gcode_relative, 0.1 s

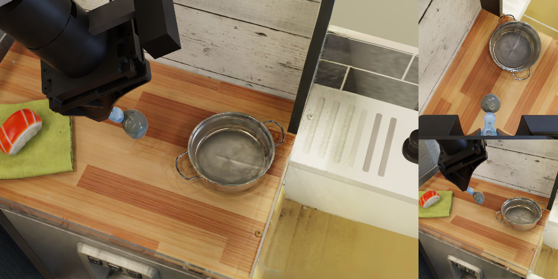R 302 51 82, 25 -33 -91, -88 -47 -7, 20. Camera 15 -171 596, 48 16 -86, 32 -95 0

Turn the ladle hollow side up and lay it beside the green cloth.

G91 G1 X0.6 Y1.4 Z2.1 A2.3 B1.1 C-2.3 S15.1
